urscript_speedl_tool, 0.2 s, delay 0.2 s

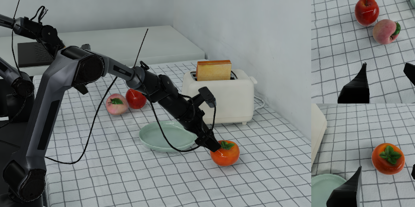R 152 601 1130, 65 74 16, 21 3 -98, 97. L -245 579 1471, 52 86 4, 5 1 -100, 74. Camera 679, 0 40 92, 100 0 0

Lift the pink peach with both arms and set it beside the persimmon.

speedl(in_tool([-0.047, -0.191, -0.053, 0.37, -0.26, -0.84]), a=5) # right
rq_move(44) # right
speedl(in_tool([0.032, -0.055, 0.057, -0.49, 0.01, 0.87]), a=5) # left
rq_move(118) # left
